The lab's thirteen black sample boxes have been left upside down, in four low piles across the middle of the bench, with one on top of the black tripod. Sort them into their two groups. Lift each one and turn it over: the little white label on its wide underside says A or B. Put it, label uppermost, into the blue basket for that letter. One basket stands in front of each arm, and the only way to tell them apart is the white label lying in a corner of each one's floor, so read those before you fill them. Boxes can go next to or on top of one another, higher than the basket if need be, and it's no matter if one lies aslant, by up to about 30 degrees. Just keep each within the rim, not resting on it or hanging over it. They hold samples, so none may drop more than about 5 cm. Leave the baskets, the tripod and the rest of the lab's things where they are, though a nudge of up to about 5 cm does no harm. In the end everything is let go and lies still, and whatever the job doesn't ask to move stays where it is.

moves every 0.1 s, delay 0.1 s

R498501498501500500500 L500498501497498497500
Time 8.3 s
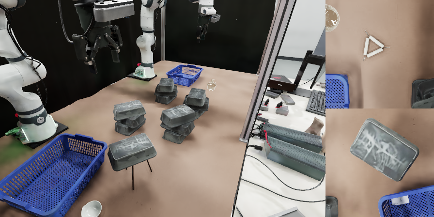C531 R455543376504600507451508413088e348489428 L566557570497600507450504414088e483491650

R497503495503501499500 L500496502495495494500
R495504493504501498500 L499494504494493495500
R494505493505501498500 L496492507494491497500
R495505494506501497500 L494489510495490499500
R496505495506500496500 L495489509495490500500
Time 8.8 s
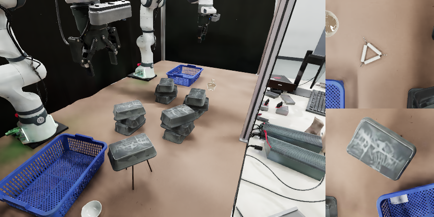C531 R453544373505599510449511415088e348489427 L567556570499600502457501410088e481490651

R494508491508501494500 L495486510493485502500
R491510487510502492500 L495483511492480504500
R487512483512502491500 L495480514491476505500
R485513481513503491500 L494478516491475506500
R484513481513503490500 L492478517491474507500
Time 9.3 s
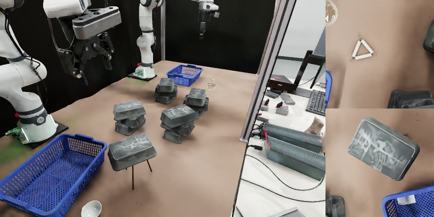C531 R449549366512597522447525419088e346489425 L568551573494599491481490402088e479489654

R486512482512503490500 L490478517492474508500
R487512483512503490500 L490478517493475509500
R488512483512503490500 L489478516493475510500
R489512482512503490500 L490478515493475511500
R489513481512503489500 L490477515493475511500
